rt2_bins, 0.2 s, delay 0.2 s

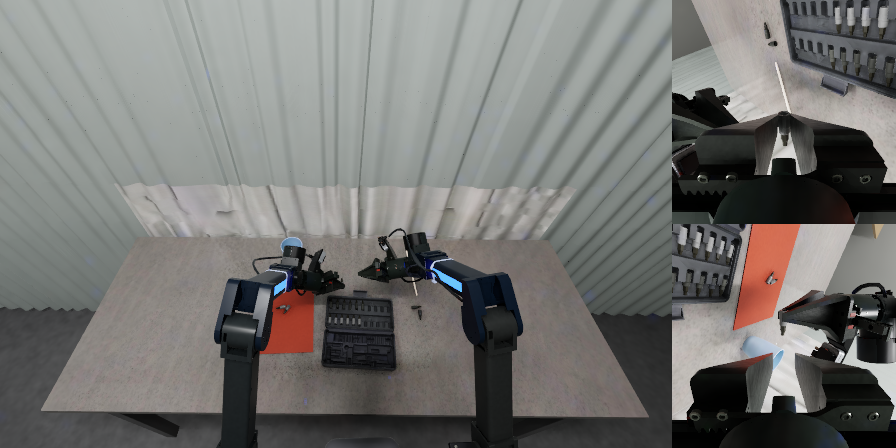R 462 -34 205, 15 87 -46, -30 49 82, 21. L 446 35 166, 16 -82 -55, 24 58 -78, 11. Camera -56 67 1016, 67 -2 -74, -3 -100 0

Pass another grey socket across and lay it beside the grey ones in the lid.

0 128 127 128 128 128 128 187 128 129 128 128 128 129 255
